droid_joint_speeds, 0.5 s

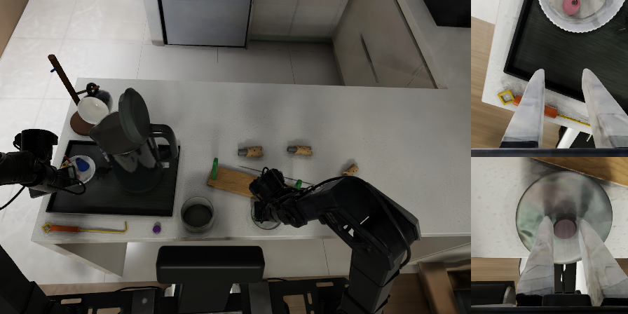R joints 36 113 -41 2 -11 33, 272 -176 52, 31 1 -95, 2 -100 -1, 21. L joints 5 110 -50 13 5 -13, 323 388 97, 26 12 -96, 36 -93 -2, 31. Camera -5 -3 871, 48 -9 -87, -2 -100 9

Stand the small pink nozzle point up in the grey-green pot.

[0.00, 0.00, 0.00, 0.00, 0.00, 0.00, 0.90, 0.00, 0.12, -0.23, 0.09, -0.01, -0.01, 0.67]
